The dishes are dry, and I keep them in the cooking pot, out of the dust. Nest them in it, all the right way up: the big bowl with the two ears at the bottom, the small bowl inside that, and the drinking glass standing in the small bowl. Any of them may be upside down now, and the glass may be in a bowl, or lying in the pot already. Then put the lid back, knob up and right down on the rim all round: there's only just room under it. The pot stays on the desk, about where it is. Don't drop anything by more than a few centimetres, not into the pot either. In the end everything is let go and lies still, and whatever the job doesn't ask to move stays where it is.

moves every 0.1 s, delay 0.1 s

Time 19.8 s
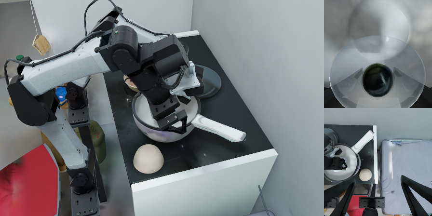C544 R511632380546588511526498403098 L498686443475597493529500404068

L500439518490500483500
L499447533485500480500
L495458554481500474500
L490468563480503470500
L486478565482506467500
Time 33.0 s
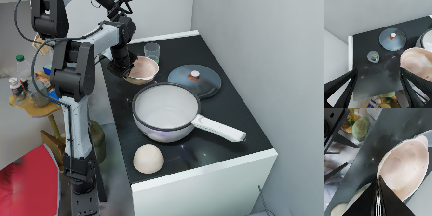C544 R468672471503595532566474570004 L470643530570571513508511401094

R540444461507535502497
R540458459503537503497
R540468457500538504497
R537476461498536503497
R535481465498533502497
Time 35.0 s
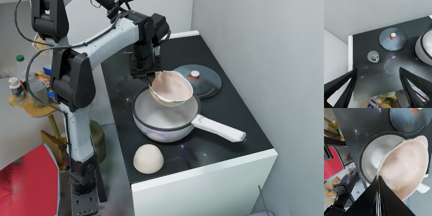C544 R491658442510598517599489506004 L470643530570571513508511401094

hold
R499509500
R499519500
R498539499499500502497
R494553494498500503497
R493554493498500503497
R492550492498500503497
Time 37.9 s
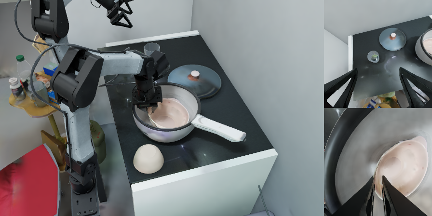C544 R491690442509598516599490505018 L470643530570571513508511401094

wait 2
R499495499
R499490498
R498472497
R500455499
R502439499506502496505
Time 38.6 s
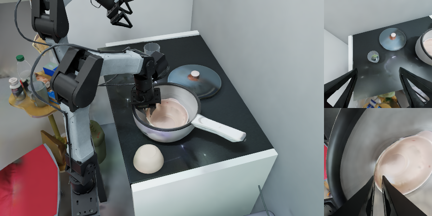C544 R488689439505599511600494505018 L470643530570571513508511401094

R502432495510504495505
R494443475513510495516
R489456460516515495513
R484476443518520497524
R483492437518523499518
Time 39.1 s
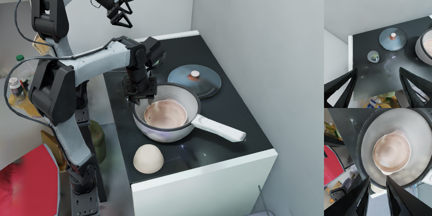C544 R486669429512597522599489493040 L470643530570571513508511401094

R493510443520526500530
R502522451522527500521
R512536463521525501528
R517543474521522501518
R514536487516515502515
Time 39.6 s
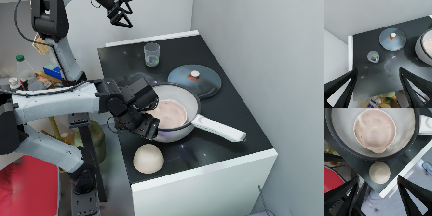C544 R488678405529588538587492451088 L470643530570571513508511401094

R507526494513509503506
R503510501509504501500
R500504502505501501500
R499499503503500501500
R501498502
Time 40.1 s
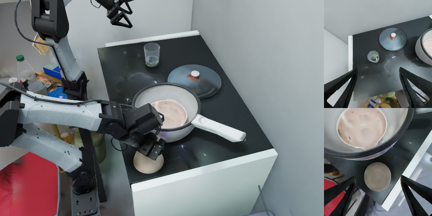C544 R491687402532584544581500441098 L470643530570571513508511401094

R501498501
R501498501
R501498501
R501498501
R501499500
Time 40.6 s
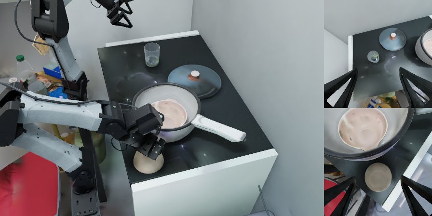C544 R491687403532583546581502441098 L470643530570571513508511401094

hold
R501505500
R501512500
R499526500
R497536499499500501500
R495534498
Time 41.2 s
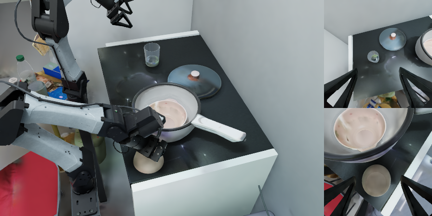C544 R493691403535581547580499441098 L470643530570571513508511401094

R494528498499500503500
R496519499
R496514499
R496509499
R497506499
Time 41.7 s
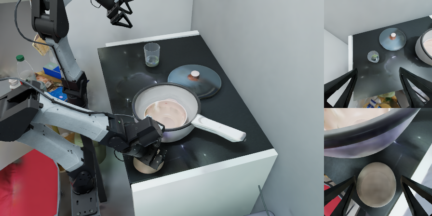C544 R492700403534582546580500441098 L470643530570571513508511401094

R497504499
R497503499
R497503499
R497503499
R498503499
R499502499
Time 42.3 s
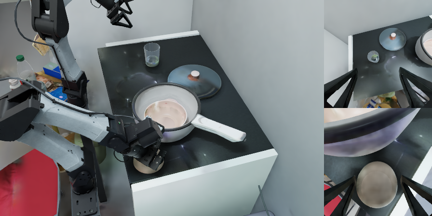C544 R492700403533582546580501441098 L470643530570571513508511401094

hold
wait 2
R500500500500500500495
R500500500500500500495
R500500500500500500491
R500500500500500500491
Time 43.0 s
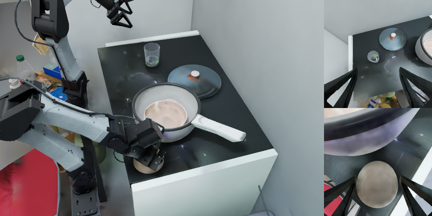C544 R492701403533582546580501440092 L470643530570571513508511401094

R500500500500500500491
R500500500499500500491
R500500500499500500495
R500500500499500500495
R500494500499500500495 L505498493499500498500
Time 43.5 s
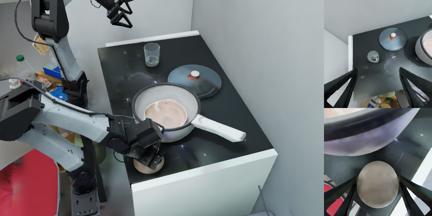C544 R491701403533582546580501441088 L470643530570571513508511401094

R500487500499500500506 L509497486498500496500
R496473497500501500500 L522493467495501490495
R494461495502502499500 L533488451491502485495
R486449490506505499500 L541485436484505482491
R481441486510507499500 L544484431479506481491
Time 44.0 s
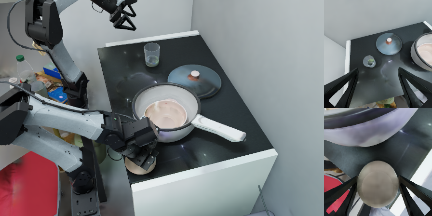C544 R484697400525586544578508439088 L476642520576564511506510401088

R483442489514509502500 L545486428473509483491
R490445495516508503500 L543488427468511485491
R508445504519511507500 L542488427464514490491
R520446511522513511500 L541489426462516494491
R532449517523515514500 L539489428462518499491
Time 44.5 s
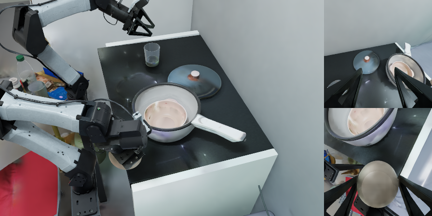C544 R476680394521584551562528427088 L494635492588544483488485402071

R536453520524518516500 L537493431462518504491
R541453523524520519500 L538495432462519509491
R544452526525522522500 L539493430462521512491
R546452527525522522500 L540490429464522515491
R545453529525522522500 L540484429466522516491
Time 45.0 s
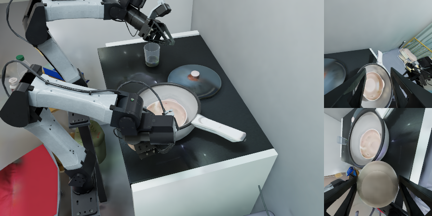C544 R492667399514574566531560426088 L511632464577530444464447423053

R548453530525522523500 L538480431469522516491
R551451531526522524500 L535481434472521518492
R550451530527522525500 L526486448478517516493
R547452529526521525500 L519489461483513513500
R546451530527521527500 L510491478489508509500
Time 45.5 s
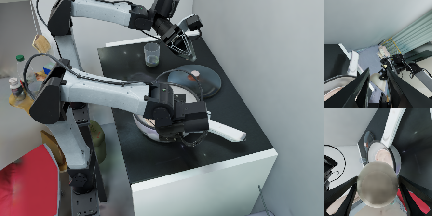C544 R513655408516560578490580441088 L525627440555517418459420456039

R547449531527521528500 L506493487494505506500
R543451529527520529500 L503495492497503503500
R537454526525518529500 L504495493498503501500
R526462521521513525500 L504497493
R518467518517509521500 L504497493
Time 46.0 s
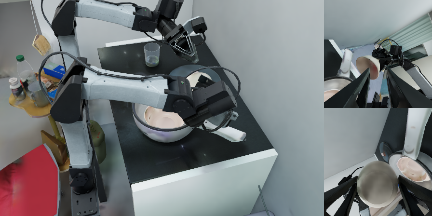C544 R534643416526543586455585471088 L526625437551515415462415462038

R508474513512505513500 L503498494
R503477510508501506500 L502499497
R499480508506499501500 L501499499
R499480507505498498500
R499481507504497497500
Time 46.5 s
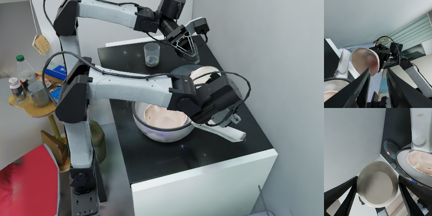C544 R538640418527539588439578485088 L527625435549515414463414464038

R498482507503496497500
R498483506503497496500
R498489504502498497500
R499496501
R499497500
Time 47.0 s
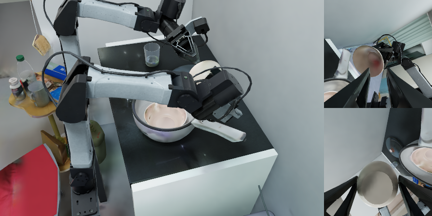C544 R538636420526536590441579486088 L527625435549514414462415464038

R500498500
R500498500
R500498500
R500498500
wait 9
L501499495
L502499490499499500500
L505499480
L507501475499498502500
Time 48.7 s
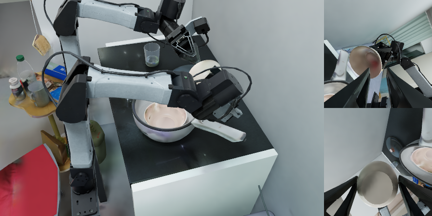C544 R537636420526535590441579486088 L527624432548513413459416465038

L509505475499497503500
L511506479499496503500
L511505488500495503500
L510505494500495503500
L508502499500495502500
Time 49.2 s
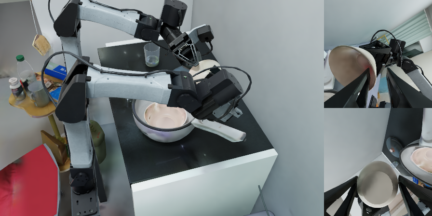C544 R537636420526535590441580486088 L529624421546512412460415467038

L506501502500496501500
L505500503500496500500
L504500503501497500500
L504501503501497501500
L504501503501497501500
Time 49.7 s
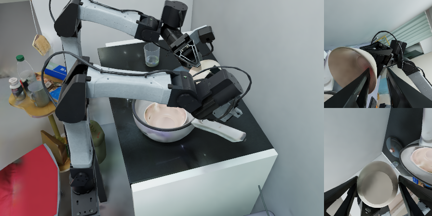C544 R537636420526535590441580486088 L529624421547512413460414467038

L503501502
L502502502
hold
hold
hold
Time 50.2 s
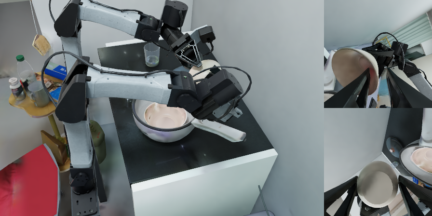C544 R537636420526535590441580486088 L530624422549513414462414465038

hold
hold
L500500500500500499461
L500500500500500499461
L500500500500500500487
hold
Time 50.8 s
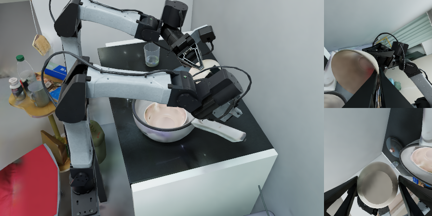C544 R537636420526536590441579486087 L530624422550513414461415464005

hold
hold
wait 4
R500500499500499500514
R500500499500499500512
R500500500500500500507
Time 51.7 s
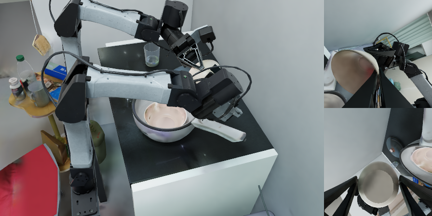C544 R538635420526535590442580485095 L531625422550514414463414465005

R499504500
R499504500
R499504499
R501504492
R503503484
R506498469
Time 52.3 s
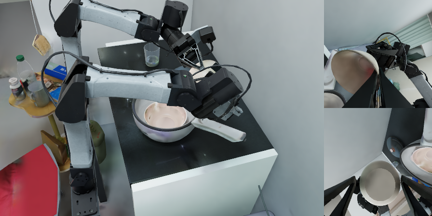C544 R537635419525535590441579486098 L531625422550514415464414465005

R510493458
R505483466499499497500 L496504501503499499496
R497475478499498496500 L493508502506496501496
R492472492499497495500 L486518505515491504496
R494476497499498495500 L479521508522487503496
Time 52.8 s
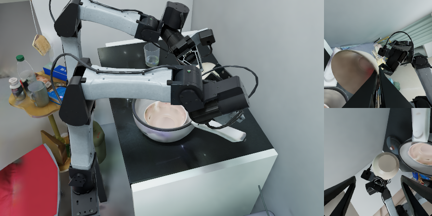C544 R534624408526535590439578487098 L530629422550520416470413461005

R499492498 L474518511530488499496
R502501497 L475516514535490497496
R503506497 L479518516539494497496
R504507497 L484514517540498496496
R504507497 L488506518539503495496
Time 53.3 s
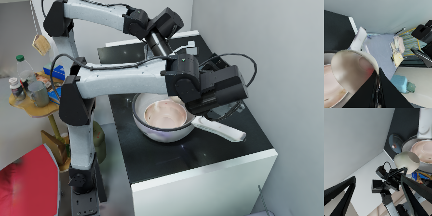C544 R533618408525534590443581485098 L516645424548559436489431428005

R504507497 L490505517538506496496
R504506497 L492509516537509498496
R504506498 L493517516537511502496
R504506499 L492520516537514505496
R504506499 L493518516536516506496
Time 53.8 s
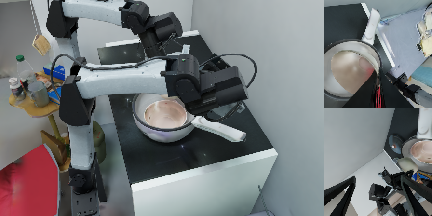C544 R533619407526535590443581485098 L507652428535587464480469407005

R503505499 L495514515533517505496
R502503499 L495513515531517506496
L498508514525514504496
L501505512520511502496
L504500510513506499496
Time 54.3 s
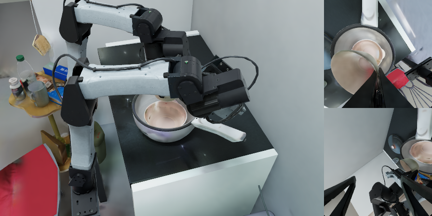C544 R533620407525535590442580485098 L502659431515598491461498408005

L503497509508503497496
L503496507505501497496
L502496506504500498496
L502496505504500498496
L502496505504499498496
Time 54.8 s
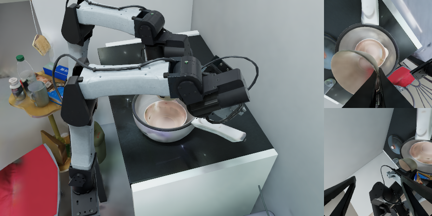C544 R534620407525535590442580485098 L503660432515599496456503410005

L501497504503499498496
L501498503
L500498502
hold
hold
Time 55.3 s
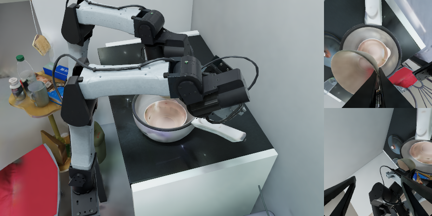C544 R534620407525535590442580485098 L503659433517599500457507410005

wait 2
L499508499
L499518498499500501496
L497540497498500504496
L493557498498500506496
L490562498497500507496
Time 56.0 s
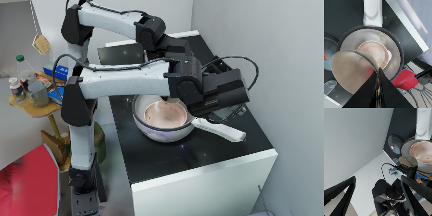C544 R534620407525535590442580485098 L505666432518598499457507410005

L489559499497499506496
L490551499498499505496
L490546500498499505496
L490538501498499505496
L490535501499499506496
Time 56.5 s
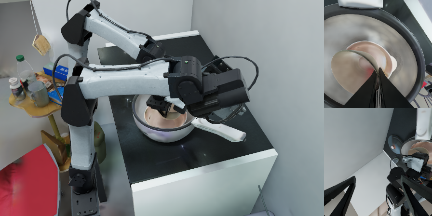C544 R534620407525535590442580485098 L505686432517598498456506410005

L490530501499499506496
L491526501499499505496
L491521501499499505496
L491517501499499505496
L491516501499499505496
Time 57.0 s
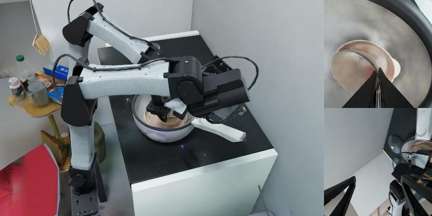C544 R534620407525535590442580485098 L504690432517599498456506410005

L491515501499499505496
L491515501499499505496
L491515501499499505496
L493512500499499504496
L496507500
L499502499
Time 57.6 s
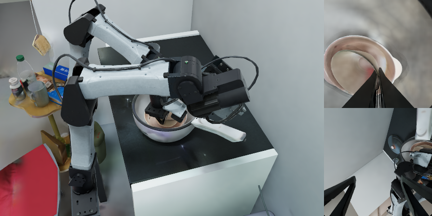C544 R534620407525535590442580485098 L502694432513599498456504410005

L499501500
hold
hold
hold
hold
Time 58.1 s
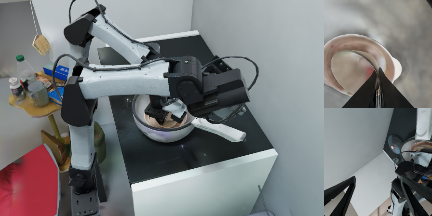C544 R534620407525535590442580485098 L502694432512599498457503410005

L501499500500500500515
L501499500500500500515
L501499500500500500511
hold
hold
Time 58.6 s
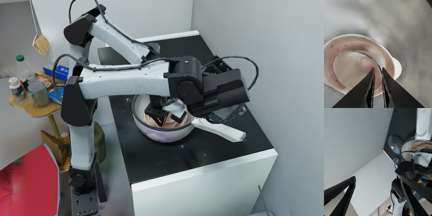C544 R534620407525535590442580485098 L502694432512599497457503410018

hold
L500494500
L499489500
L500474500
L502459499
L506443500498499495500
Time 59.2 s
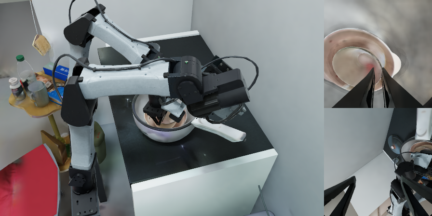C544 R534620407525535590442580485098 L500692433508600499457503410018

L506433503498499494500
L506438516498493491506
L505448530498488490506
L500466553498478490512
L497476568499472490510
